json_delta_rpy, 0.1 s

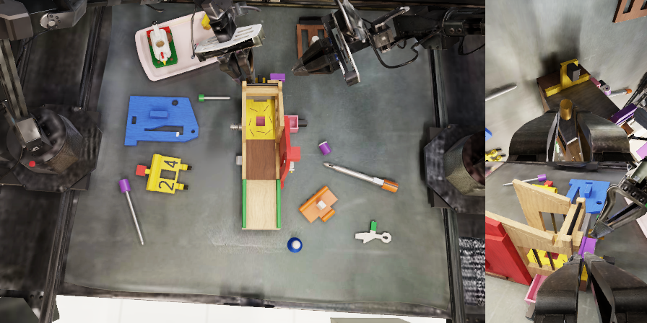R 164 -65 143, -31 89 -33, 95 31 -5, 0. L 161 40 82, -45 -45 -77, 6 -88 48, 15. Camera -225 26 863, 25 2 -97, 5 -100 0

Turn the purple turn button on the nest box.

{"right": {"position": {"x": -0.5, "y": 1.6, "z": -1.2}, "rotation": {"roll": 0.0, "pitch": -0.2, "yaw": 0.2}}, "left": {"grip": 0.12}}
